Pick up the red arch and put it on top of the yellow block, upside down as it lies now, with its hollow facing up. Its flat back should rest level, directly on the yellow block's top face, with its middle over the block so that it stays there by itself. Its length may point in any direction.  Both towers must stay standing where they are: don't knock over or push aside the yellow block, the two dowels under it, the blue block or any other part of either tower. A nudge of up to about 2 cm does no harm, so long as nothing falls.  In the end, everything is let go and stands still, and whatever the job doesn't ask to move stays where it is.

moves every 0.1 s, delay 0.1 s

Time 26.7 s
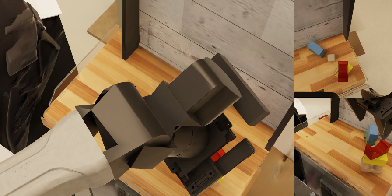C563 R515669308547583530552501415074

hold
hold
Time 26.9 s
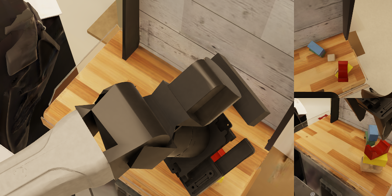C563 R515669308547583530552501415074

hold
hold
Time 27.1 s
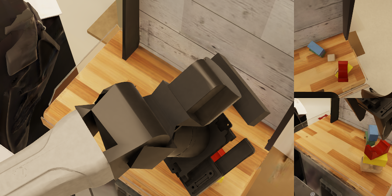C563 R515669308547583530552501415074

hold
hold
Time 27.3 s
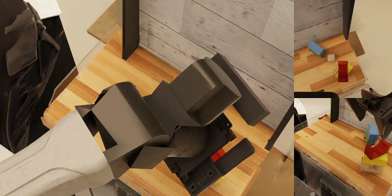C563 R515669308547583530552501415074

hold
hold
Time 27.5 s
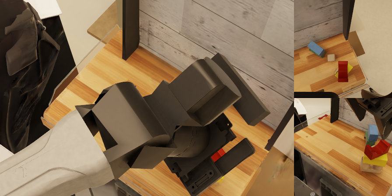C563 R515669309547583530552501415074

hold
hold
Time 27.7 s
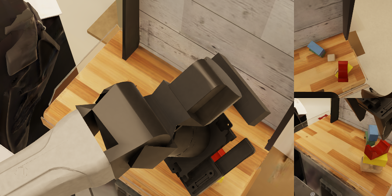C563 R515669309547583530552501415074

done
